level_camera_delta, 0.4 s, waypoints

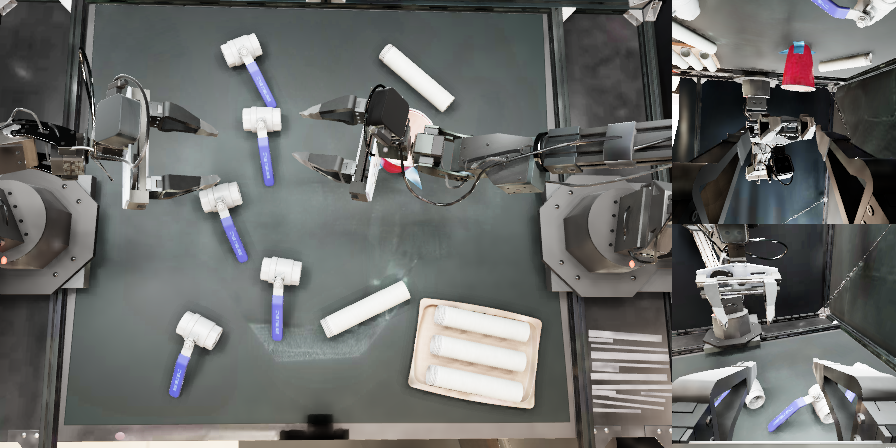R -19 676 227, -96 18 19, 21 7 98, 53. L -145 671 195, 93 36 6, -9 6 99, 58. Camera 863, 4 99 15, 100 -4 0

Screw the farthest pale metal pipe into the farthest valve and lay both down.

R633523604492536481499 L483561627501476513499
